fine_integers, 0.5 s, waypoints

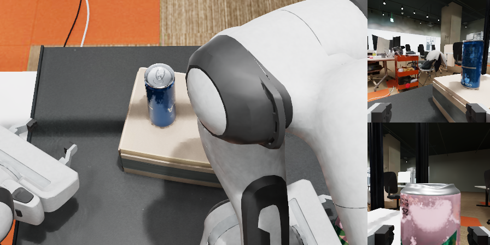R 274 -287 84, 32 -95 -1, -95 -32 -1, 75. L 415 236 149, 82 -54 -16, -55 -84 1, 76. Camera -44 5 1000, 50 0 -87, -1 -100 0
27416,-28686,8351,14488,-10456,14463,7538,41546,23579,14939,20507,-6019,17432,7555

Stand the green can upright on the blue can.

27465,-28600,8297,14513,-10406,14479,6862,41490,23521,14970,20571,-6092,17417,7795
